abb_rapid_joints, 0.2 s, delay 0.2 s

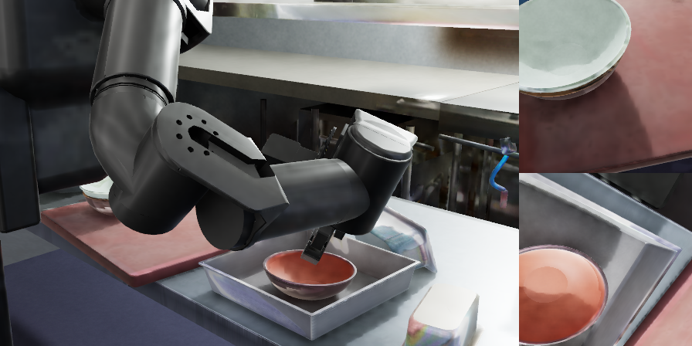R joints 43 -36 -30 -118 20 -35 72, 228 -313 145, 23 53 -81, 85 30 44, 45. L joints 62 15 45 -135 -48 -38 -48, 177 363 149, 52 -20 -83, -78 28 -56, 45. Camera -495 -894 533, 69 67 -29, 70 -72 0
T_ROB_R: MoveAbsJ [43.1,-35.6,-29.7,-118.1,20.4,-35.1,72.1], vmax, fine, tool0;
T_ROB_R: g_MoveTo 45.5;
T_ROB_L: MoveAbsJ [62.3,15.1,45.3,-134.6,-48.0,-37.8,-48.4], vmax, fine, tool0;
T_ROB_L: g_MoveTo 45.5;

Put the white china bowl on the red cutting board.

T_ROB_R: g_MoveTo 44.8;
T_ROB_L: MoveAbsJ [57.1,18.8,34.2,-129.1,-56.5,-32.2,-44.2], vmax, fine, tool0;
T_ROB_L: g_MoveTo 45.3;
